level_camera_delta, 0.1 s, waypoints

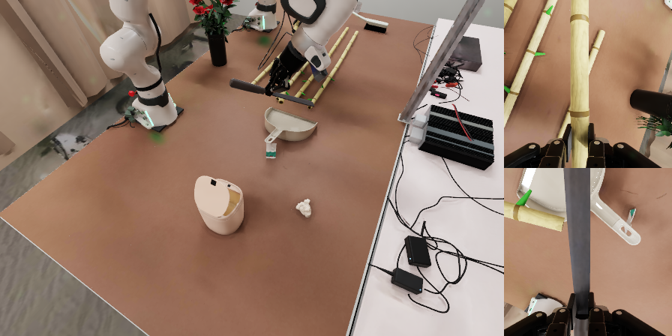R 44 509 716, -50 86 8, 11 15 -98, 17. L 198 517 1241, -55 83 6, -83 -55 8, 21. Camera 770, -2 79 61, 100 3 0

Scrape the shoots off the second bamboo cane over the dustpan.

R542474548500497503483 L499505509494502468480
